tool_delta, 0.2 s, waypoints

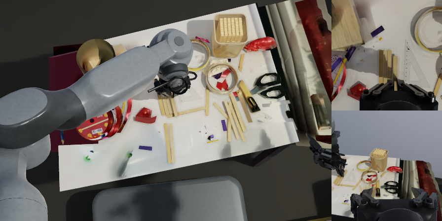R 350 874 212, -27 60 75, 93 -3 35, 89. L 17 1101 359, 0 100 0, 98 0 22, 8. Camera 1121, 0 96 28, 100 0 0

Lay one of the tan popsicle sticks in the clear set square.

L504500505500500500492
